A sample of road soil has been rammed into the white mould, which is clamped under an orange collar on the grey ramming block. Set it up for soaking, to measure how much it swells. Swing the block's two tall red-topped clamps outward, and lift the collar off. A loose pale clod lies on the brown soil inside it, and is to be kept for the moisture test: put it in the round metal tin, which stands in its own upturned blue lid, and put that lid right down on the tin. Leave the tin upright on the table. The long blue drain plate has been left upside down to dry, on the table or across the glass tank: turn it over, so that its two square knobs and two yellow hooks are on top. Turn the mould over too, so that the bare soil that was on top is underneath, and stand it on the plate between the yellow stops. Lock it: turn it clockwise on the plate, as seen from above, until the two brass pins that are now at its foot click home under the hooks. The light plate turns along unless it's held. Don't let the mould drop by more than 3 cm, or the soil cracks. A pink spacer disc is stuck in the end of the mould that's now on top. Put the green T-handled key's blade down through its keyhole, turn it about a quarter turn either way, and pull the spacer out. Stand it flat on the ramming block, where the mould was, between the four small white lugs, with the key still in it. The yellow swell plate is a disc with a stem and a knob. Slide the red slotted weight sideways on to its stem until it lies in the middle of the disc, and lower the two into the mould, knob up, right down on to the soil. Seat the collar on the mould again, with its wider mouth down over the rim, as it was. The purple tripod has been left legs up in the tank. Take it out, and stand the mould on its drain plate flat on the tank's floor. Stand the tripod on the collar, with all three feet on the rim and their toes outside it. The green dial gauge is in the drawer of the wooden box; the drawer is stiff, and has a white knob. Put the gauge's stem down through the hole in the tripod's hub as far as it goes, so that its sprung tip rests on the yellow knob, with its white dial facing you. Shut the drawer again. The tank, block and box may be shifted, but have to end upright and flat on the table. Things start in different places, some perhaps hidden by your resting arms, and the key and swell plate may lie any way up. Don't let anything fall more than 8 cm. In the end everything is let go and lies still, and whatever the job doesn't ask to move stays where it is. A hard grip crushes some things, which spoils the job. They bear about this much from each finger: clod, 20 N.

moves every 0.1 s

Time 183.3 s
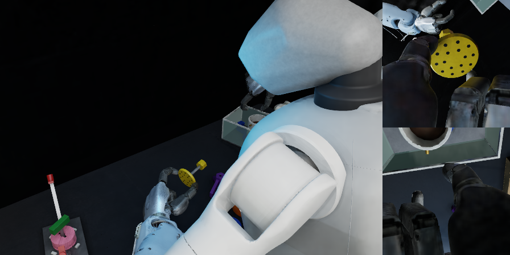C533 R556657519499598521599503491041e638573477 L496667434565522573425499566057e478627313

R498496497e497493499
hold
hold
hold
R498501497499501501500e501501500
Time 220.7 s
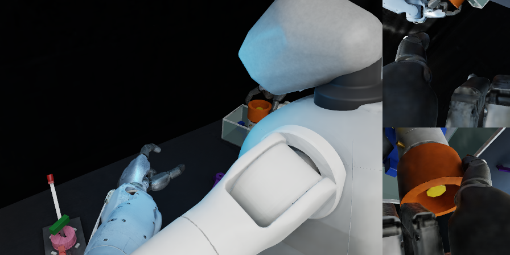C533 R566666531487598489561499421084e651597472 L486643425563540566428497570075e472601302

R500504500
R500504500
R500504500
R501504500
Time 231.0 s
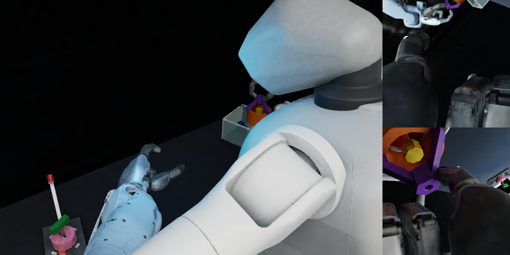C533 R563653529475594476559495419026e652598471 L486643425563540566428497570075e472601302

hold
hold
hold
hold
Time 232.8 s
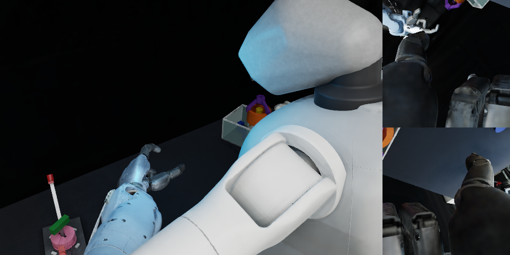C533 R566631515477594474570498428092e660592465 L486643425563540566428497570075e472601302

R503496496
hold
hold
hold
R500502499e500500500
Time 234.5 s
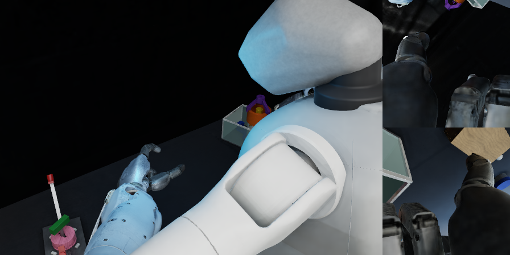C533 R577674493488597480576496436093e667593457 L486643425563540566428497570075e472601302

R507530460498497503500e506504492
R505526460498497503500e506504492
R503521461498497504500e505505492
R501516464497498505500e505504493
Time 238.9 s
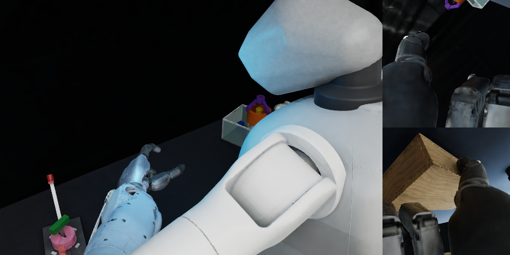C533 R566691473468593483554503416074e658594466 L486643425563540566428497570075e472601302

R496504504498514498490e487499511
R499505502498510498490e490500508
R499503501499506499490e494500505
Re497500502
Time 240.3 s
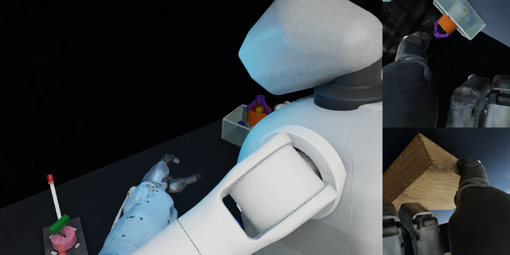C533 R565692474468594487540500408074e654594470 L499664438568551553435508576075e470617317

L560546543488514510500e498535563
L563542541489516515500e501527569
L560537537491516519500e504517570
L551530531493514522500e507508566
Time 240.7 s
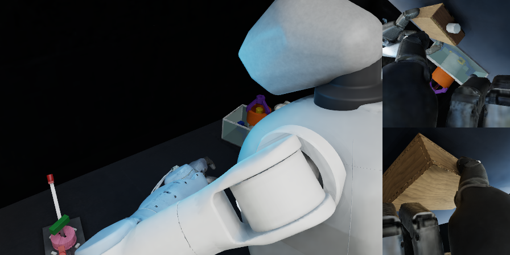C533 R565692474468594487540500408074e654594470 L524682454561575528451508587075e471627344

L540522526496512521500e508502557
L528514519498510517500e508499543
L515508511499506511500e506498525
L505502505500502504500e502499510
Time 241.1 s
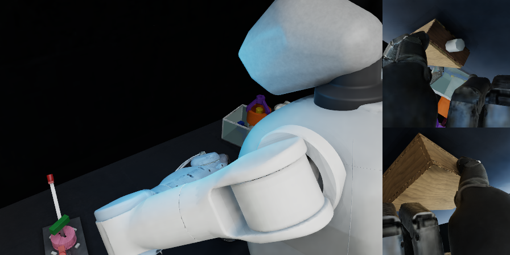C533 R565692474468594487540500408074e654594470 L534688461546587519460501592075e473627360

hold
hold
hold
hold
R500502500 L503506501500500500460
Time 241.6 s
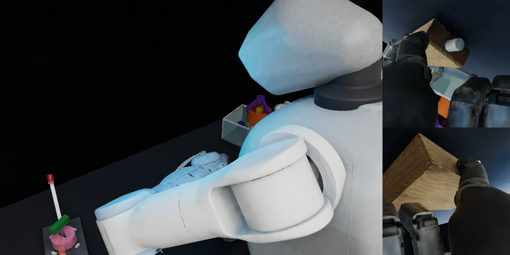C533 R565692474468594487540500408074e654594470 L534688461546587519460501592075e473627360

R501504500 L506511502500500500460
R501505500 L508512503500500500480
R500504500 L507512503
R500504500 L507512503
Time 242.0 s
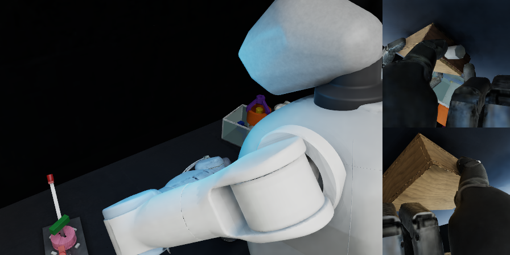C533 R565694474468594486540500408074e652594471 L536693462546587519460501592033e476630362

R500505500 L507512503
R500504500 L506508502
L503503500500501500469
L500500500500501500469
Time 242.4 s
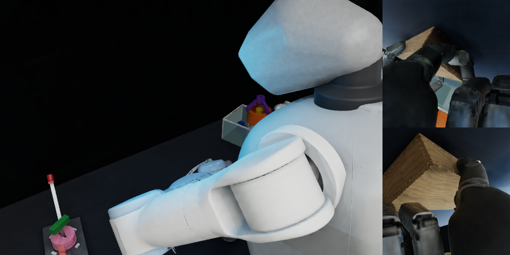C533 R565695474468594487540500408074e651594472 L538696463546587519461501592013e478631364

L499500500500500500490
L500500500500500500490
L500500500500500500490
R506500502 L494500498
R511500504 L489500495
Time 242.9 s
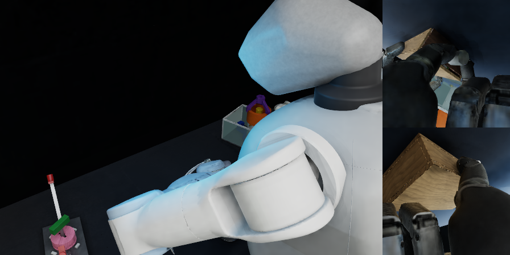C533 R566695474468594487540500408074e652594471 L537696463546587519461501592013e477631363

R511500504 L489500495
R511500505 L488500496
R512500505 L487500495
R511500504 L489500495e497501490
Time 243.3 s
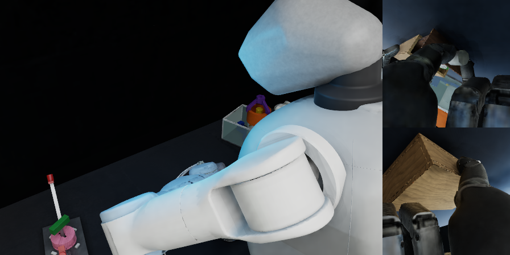C533 R571695477468594487540500408074e658594467 L532696460546587519461501592013e475629360

R511500505 L489500496e497501490
R512500505 L487500495
R510500504 L489500495
R511500504 L489500496
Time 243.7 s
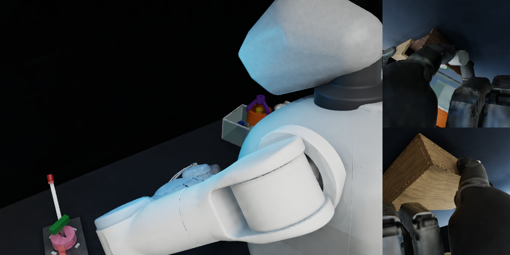C533 R576695479468594487540500408074e662595462 L527696458546587519461501592013e474629357

R512500505 L487500496
R511500505 L488500496
R505500502500500500526 L494500498500499500521
R501500500500500500526 L498499499500500500521
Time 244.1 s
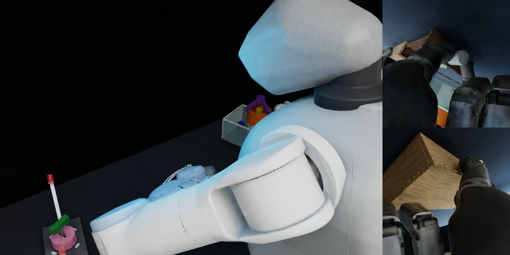C533 R579695480468594487540500408078e665595459 L524696457546587519461501592014e472628355

R501500500500500500515 L499500500500500500515
hold
hold
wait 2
R500478500 L494477498
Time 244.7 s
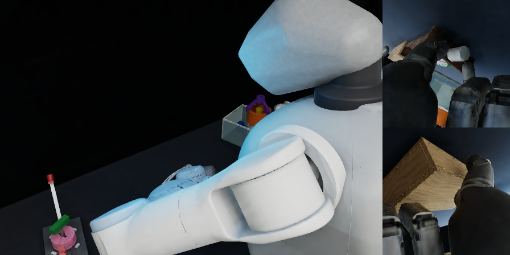C533 R579693480468594486540500408092e666595457 L524694457547587518461501592029e472627354

R500455500 L489455495
R501469502 L490469498
R501492501 L496493499
hold
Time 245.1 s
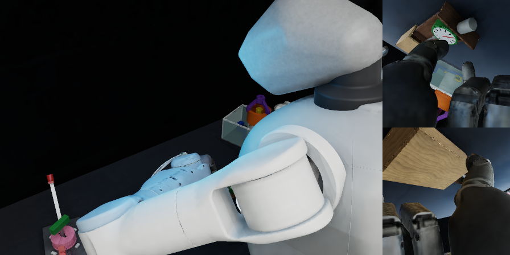C533 R579684480468594487540500408092e674597446 L521685456546587519461501592029e469623352

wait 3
L505501501500503502500e501501504
L515504502499509508500e503502513
L524507503497517516500e507502525
L528508505496522522500e510501534
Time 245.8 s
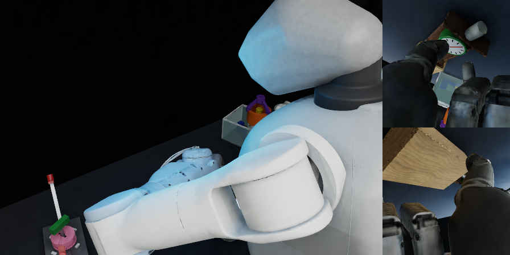C533 R579684480468594487540500408092e674597446 L528687456533594508478499598029e471623359

L526507507497523526500e513500539
L520503509498521529500e515498539
L513499511499517527500e516497535
L507496512501512522500e514496528
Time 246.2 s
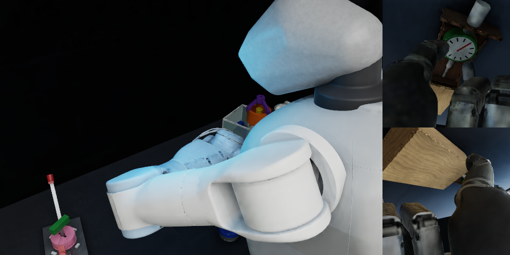C533 R579684480468594487540500408092e674597446 L535689460494600501506499600029e476623373

L504496508501507514500e509497517
L502498503500503505500e504499507
hold
hold
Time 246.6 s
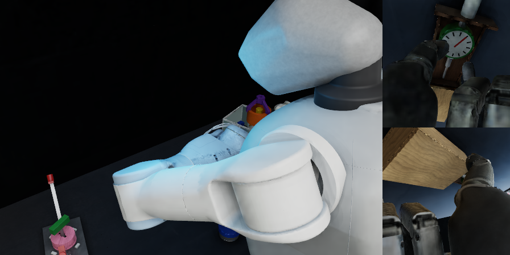C533 R579684480468594487540500408092e674597446 L536688461487599502511500599029e478622377

hold
hold
L499500501500500500533
L499500501500500500533
L500500500500500500517
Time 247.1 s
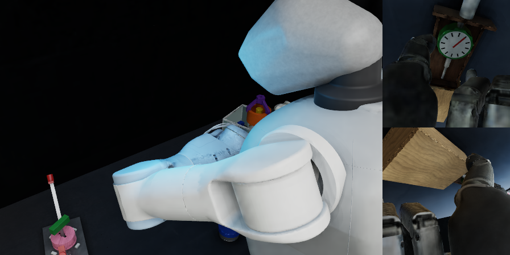C533 R579684480468594487540500408092e674597446 L535688461486599502511500599060e478622377

hold
hold
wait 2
L500506500
L500512500
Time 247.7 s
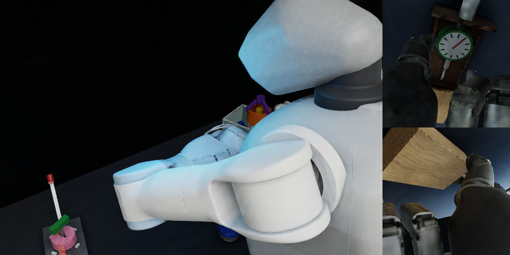C533 R579684480468594487540500408092e674597446 L535690461486599502511500599061e478623377

L500514499
L500513500
L500512500
L500509499e500496504
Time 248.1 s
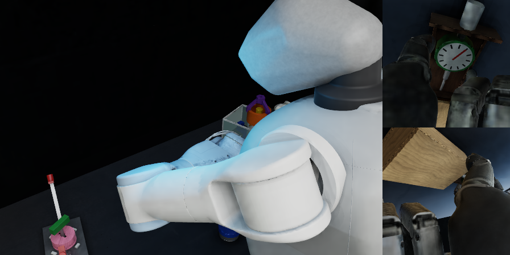C533 R579684480468594487540500408092e674597446 L535695461486599501511500599061e480624377

L500504499500501500466e499495504
L499500501500501501466
L500500500500500500487
L500500500500500500488
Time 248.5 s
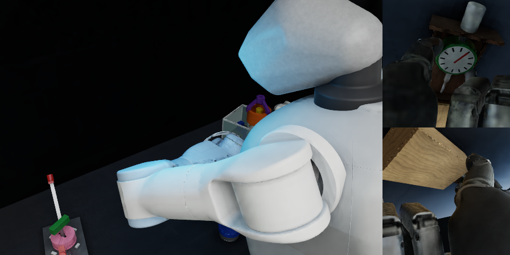C533 R579684480468594487540500408092e674597446 L535695461486599502512500599044e479623378

L500500500500500500488
L500480500
L500460500
L499473501
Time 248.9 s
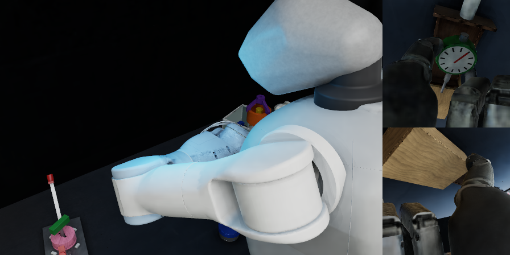C533 R579684480468594487540500408092e674597446 L535686461486599502512500599044e477620378

L499494500
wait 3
Le500500500
L501500500500499498490e500500500
L503499501499498495490e500500499
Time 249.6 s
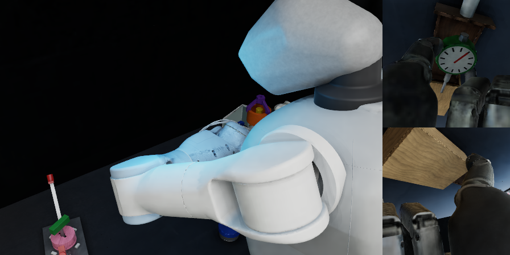C533 R579684480468594487540500408092e674597446 L535685461488599501511500599044e477619377

L505499501498497493490e500500500
L507498501497496490490e500500499
L508497503497494488490e499500499
L508496504497493486490e499500499
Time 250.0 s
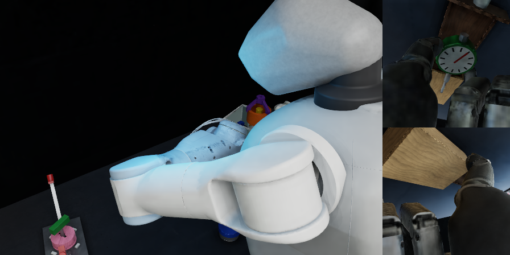C533 R579684480468594487540500408092e674597446 L539684462504600497504503600044e477620377

L508494505497492484490e499500498
L508492507497491483490e499500498
L508489509497490482490e499500499
L507486512497488480490e499499499
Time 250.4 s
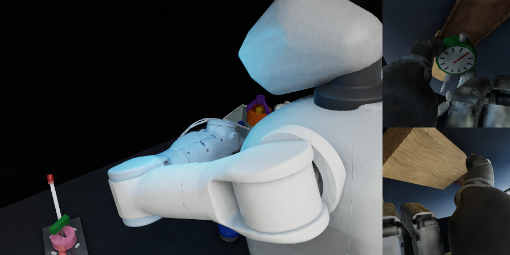C533 R579684480468594487540500408092e674597446 L542680465531595495491509599044e476620376

L505484515497486479490e499500498
L502481517497485478490e499500498
L498479520497484477490e498500498
L493478523498482477490e498499498
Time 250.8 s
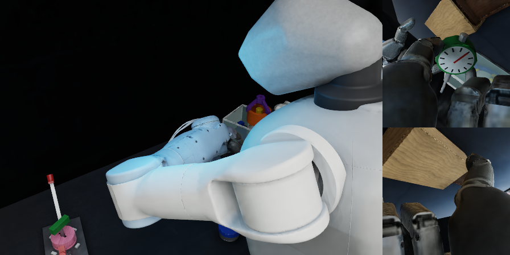C533 R579684480468594487540500408092e674597446 L543673472558582500476518595044e476619376

L489476525498481477490e498500498
L483475527498480476490e498500498
L478476528497478476490e498500498
L472478528497477477490e498500498
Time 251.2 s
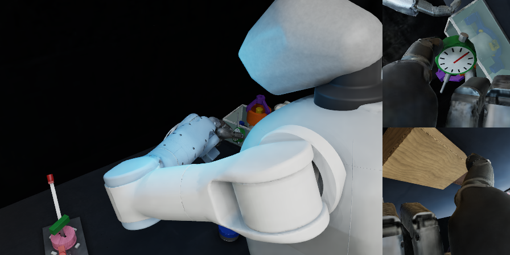C533 R579684480468594487540500408092e674597446 L535662484582553522455535582044e475619375

L466479528497476477490e498500498
L461481527497476477490e498500498
L457484525496476478490e499500498
L453488522496475478490e499500498
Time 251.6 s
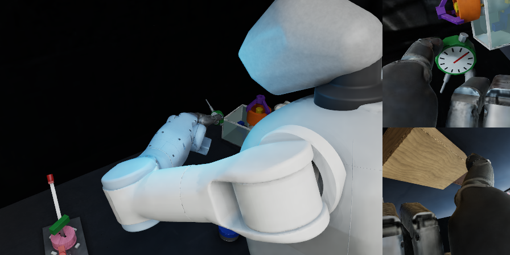C533 R579684480468594487540500408092e674597446 L518654495582526550445557561044e474619374

L451492518495475479490e498500497
L450495515495476480490e498500498
L450498512495477480490e499499498
L451502508494478481490e499500498
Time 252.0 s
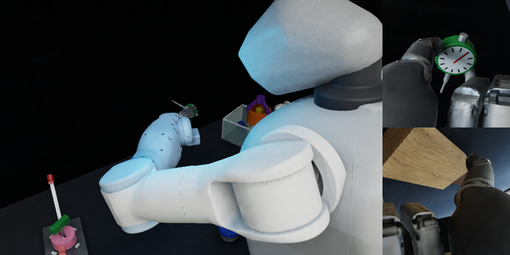C533 R579684480468594487540500408092e674597446 L499652501568509573447575539044e474619373

L453505504494479482490e499500498
L456508501494480482490e498499498
L459509498493481483490e499499498
L463509496493482484490e499500498
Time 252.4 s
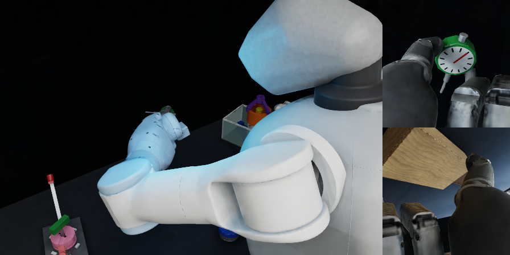C533 R579684480468594487540500408092e674597446 L479656501541502591463592515044e473619372

L467511495494484485490e499500498
L471511494495486487490e499500499
L475510494495488488490e499500499
L480510494495489490490e499500499
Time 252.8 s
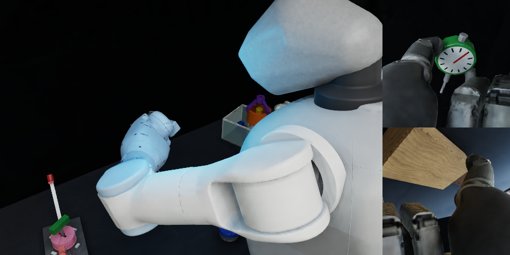C533 R579684480468594487540500408092e674597446 L468660499525502597479598503044e473619372

L484509494496491491490e499500499
L488506495497493493490e499500499
L491505496498495495490e499500499
L495503498499497497490e500500499
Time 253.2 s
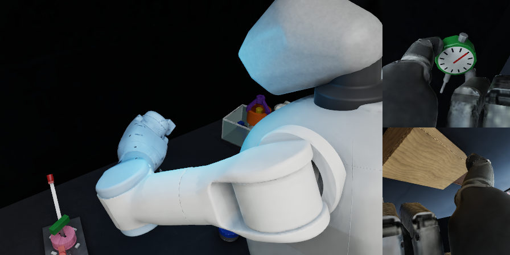C533 R579684480468594487540500408093e674597446 L463662497515505599489599497044e473619371

L497501499e500500500
hold
hold
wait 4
R482485504499503505460
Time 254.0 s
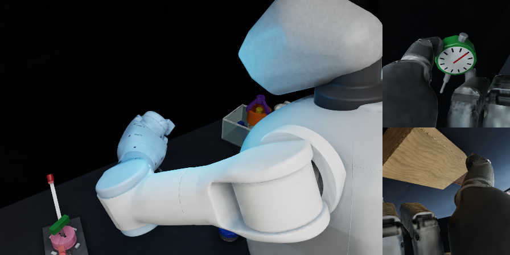C533 R578683480467593486539500408082e673597447 L463663497514505599490599496044e473619371

R465470507497505510460
R458465509497505512465
R458465509497505513484
R458465508497505513494
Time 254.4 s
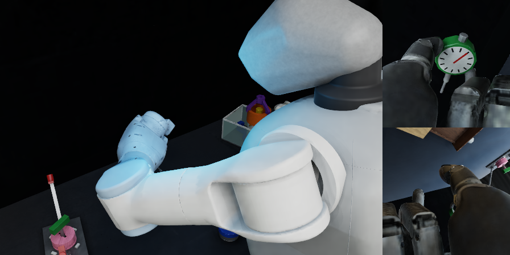C533 R561668484449585485531502405034e669597453 L463663497514505599490599496044e473619371

R459465508497505512500
R459465507497505512500
R458465507498505512500
R476480504499503507500
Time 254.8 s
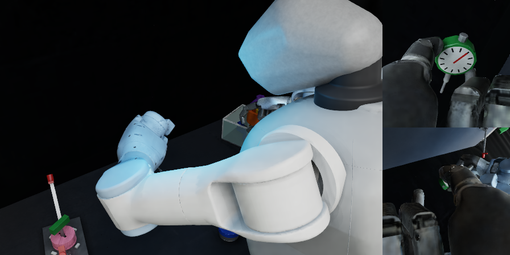C533 R545655487435575486523503403034e661593463 L463663497514505599490599496044e473619371

R494495501
hold
hold
R499500503501500499500e498499502
R494501512503500499500e491497508
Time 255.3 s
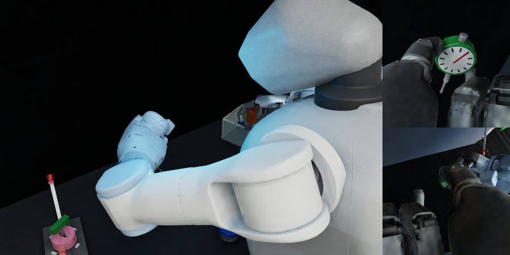C533 R544654488435575488523504403034e659593466 L463663497514505599490599496044e473619371

R487502522505499499500e482495517
R476501528507498499500e472495523
R463498529508498501500e462499527
R449497526507497504500e454506528
